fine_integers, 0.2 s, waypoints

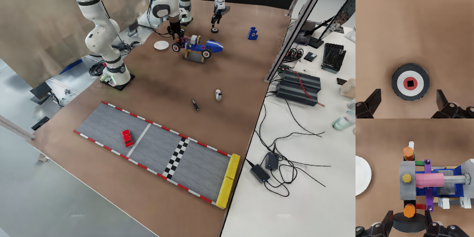R 240 -68 170, -3 26 -96, 99 11 0, 54. L 361 486 57, 0 0 -100, -19 -98 0, 87. Camera 846 -1128 869, -28 48 -83, 87 49 -2
24011,-6761,17045,-19556,-21826,-2618,5378,36087,48623,5713,31267,-2974,12,8725

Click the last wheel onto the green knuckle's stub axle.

24087,-6486,15673,-19512,-21970,-2573,4241,36221,48662,3793,31373,-1431,11,8797
